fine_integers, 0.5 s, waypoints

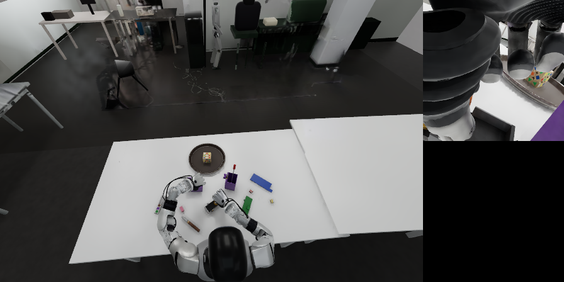R 310 -8 58, 35 -8 -93, -69 -70 -20, 29, tips -7 -80 131, -8 -122 131, 4 -79 86, 19 -84 84, 33 -87 74. L 368 106 134, 22 13 -97, 52 -85 0, 24, tips -11 78 134, -13 115 134, -1 79 85, 14 83 83, 28 83 77. Camera -73 42 1062, 64 -2 -77, -6 -100 -2
31018,-800,5756,-27827,11949,-5562,2942,-705,-7968,13132,-822,-12198,13124,383,-7938,8596,1860,-8361,8382,3327,-8744,7367,36829,10650,13371,-29363,-8223,-3765,2396,-1127,7763,13409,-1335,11470,13359,-100,7919,8509,1388,8261,8324,2833,8281,7669

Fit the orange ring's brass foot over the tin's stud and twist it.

30540,-1409,5497,-26745,14881,-5166,0,-709,-7954,13137,-832,-12260,13133,384,-7937,8601,1860,-8360,8386,3327,-8745,7367,36823,10636,13370,-29369,-8203,-3780,2827,-1096,7849,13375,-1333,11459,13357,-100,7919,8509,1388,8261,8325,2833,8281,7669
